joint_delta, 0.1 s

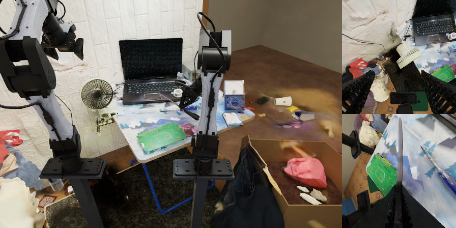R joints -7 106 73 -74 -36 -73, 279 -163 94, -16 61 -78, 83 -35 -44, 11. L joints 11 77 99 -84 6 10, 275 270 317, 47 0 -88, 0 -100 0, 94. Camera -518 -122 625, 81 1 -59, 1 -100 0

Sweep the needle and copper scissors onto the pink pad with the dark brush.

R495502512502515499489
